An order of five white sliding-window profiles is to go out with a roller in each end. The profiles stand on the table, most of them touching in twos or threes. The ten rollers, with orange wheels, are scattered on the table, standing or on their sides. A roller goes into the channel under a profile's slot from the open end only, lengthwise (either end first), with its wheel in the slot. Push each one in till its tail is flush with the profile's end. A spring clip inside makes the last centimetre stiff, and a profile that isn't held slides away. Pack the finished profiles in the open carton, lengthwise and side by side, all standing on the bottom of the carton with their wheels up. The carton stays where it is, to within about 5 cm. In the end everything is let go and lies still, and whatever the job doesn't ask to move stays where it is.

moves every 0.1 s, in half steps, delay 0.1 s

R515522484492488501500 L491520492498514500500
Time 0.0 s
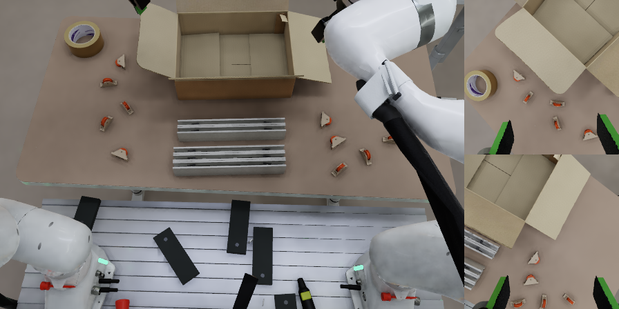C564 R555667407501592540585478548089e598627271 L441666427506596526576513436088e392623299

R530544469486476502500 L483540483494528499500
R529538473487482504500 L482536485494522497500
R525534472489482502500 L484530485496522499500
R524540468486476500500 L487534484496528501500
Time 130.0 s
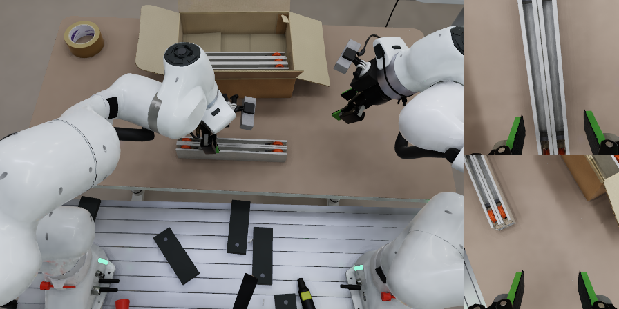C564 R564714387462590521547499588061e651648271 L486737377514599500493500400065e411626289

R510442534505516509500 L565496501500498502500e508492562
R510444534505516509500 L565498499e505494568
R510446534505516509500 L567498501499500504500
R510446534505516507500 L565498501
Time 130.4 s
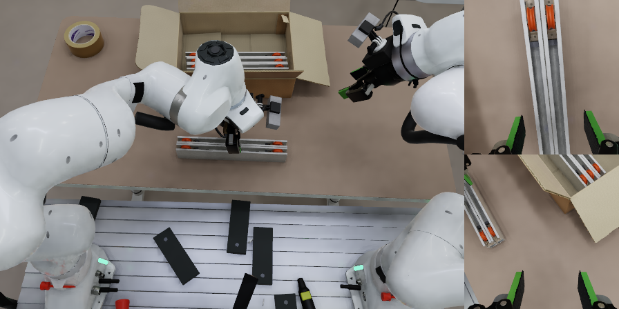C564 R566701394459586529557500582061e651648271 L500736376512599499494500400065e413625301

R510448534505514507500 L563496501
R505468521501508504500 L536500500
R503476517501508504500 L510502502
R503476517501508504500 L498502498
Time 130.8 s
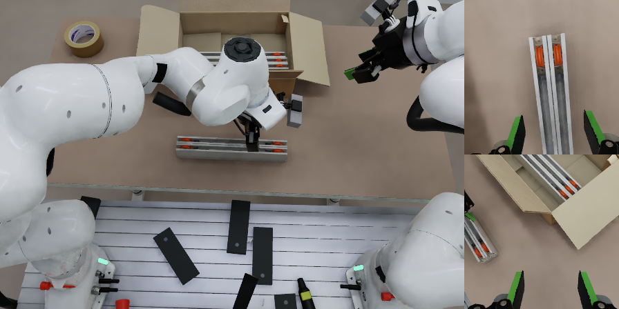C564 R569691400458583536565500576061e649647270 L512735377511599499494499400065e412625317

R505472519504508503500 L499500494
R504480513502506502500 L498502498
R500486510
R502488511502504502500
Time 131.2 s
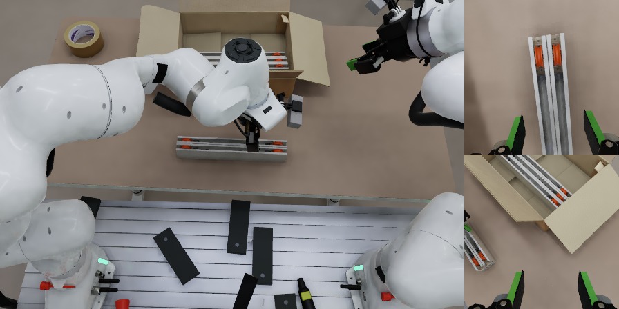C564 R569686403458582540568499573061e648646270 L512735377511599499494500400065e412625317

R502488511
R503488509500504502500
R503488509500504502500
R501490508
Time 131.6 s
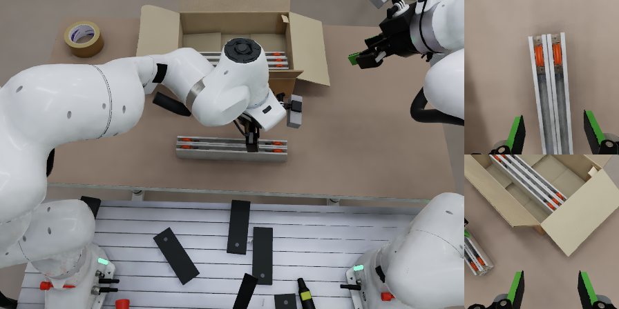C564 R570684405458581542570500571061e648645271 L512736377511599499494500400065e412625317

R499496504
hold
hold
hold
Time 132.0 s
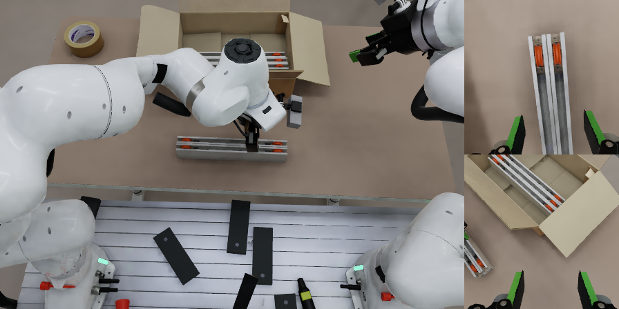C564 R570683406458580542571500571061e647645271 L512736377511599499494500400065e412625315

L473512502
L447526503501500496500
L447524501
L456526498501500494500
L453530500497500493500
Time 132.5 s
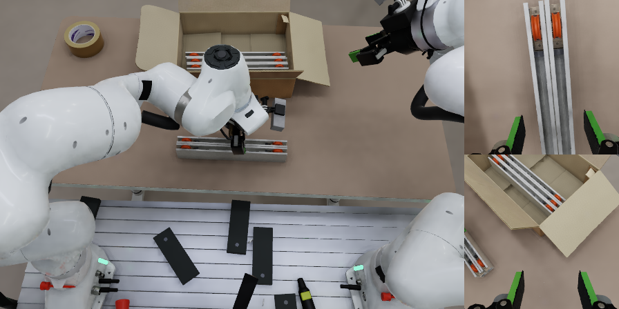C564 R570683406458581542571500571061e647645271 L503740377512599500494501400065e413625306

L462526506
L486532500
L507538495
L500542502
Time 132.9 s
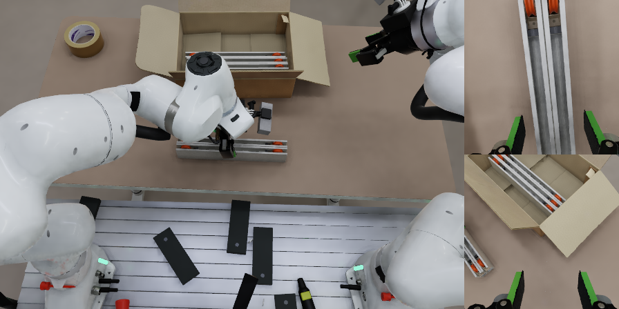C564 R570683406458581542571500571061e647645271 L497746377515599499494500400065e413625305

L499528504
L504506499500500500460
L505502497500500500460
L500502500500500500460
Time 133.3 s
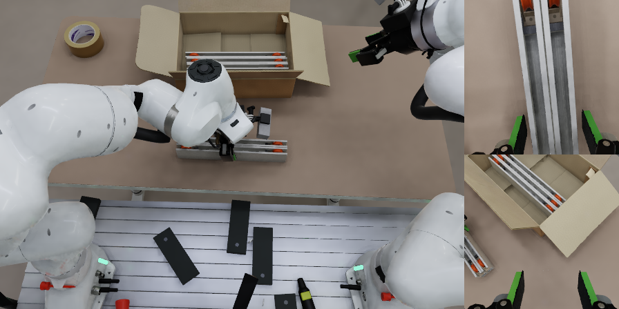C564 R570683406458581542571500571061e647645271 L497750377515599499494500400057e413625311

L500502500500500500460
L500502500500500500460
L500502500500500500460
L500480500500500500460
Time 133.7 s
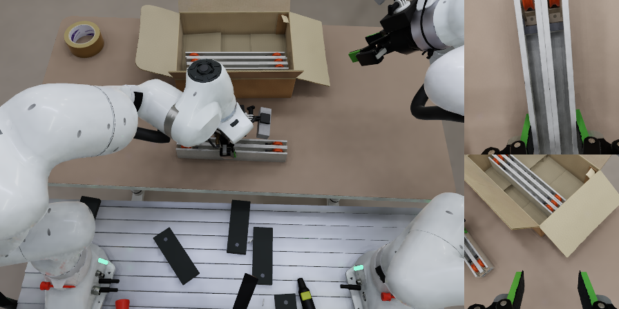C564 R570683406458581542571500571061e647645271 L497750377515599499494500400043e413625310

L500458500
L502418511
L507396517
L506386525
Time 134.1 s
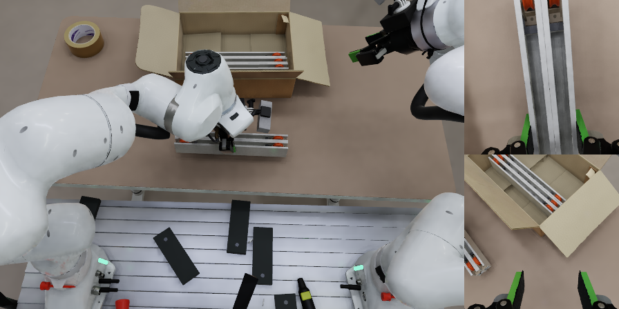C564 R570683406458581542571500571061e647645271 L497741379515599500494501400043e413625302

L503390527498498500490
L502390525
L502388523
L502388525498498502490e488496508
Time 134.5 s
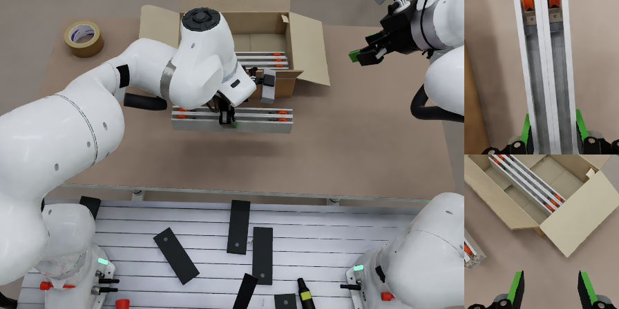C564 R570683406458581542571500571061e647645271 L497719384515599500495501400043e412625296

L503390529e488494520
L503404539
L504416547498498500490
L504438558
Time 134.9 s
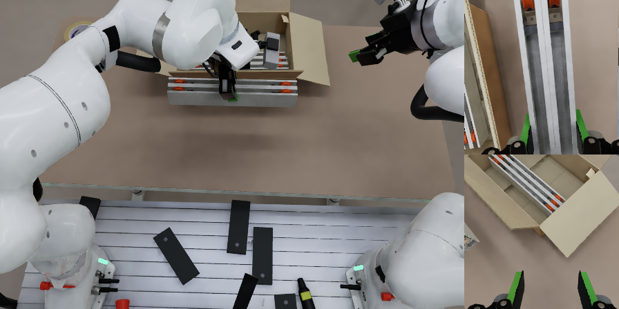C564 R570683406458581542571500571061e647645271 L498699391515599500496501400043e411625300

L506452562
L506470548
L505480552
L506486560500498500490
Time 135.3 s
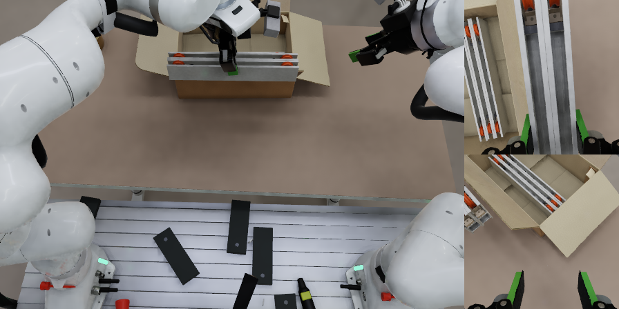C564 R570683406458581542571500571061e647645271 L498691403515599500497500400043e410624313

L506488570
L506490574
L507490568
L508490570500498500490
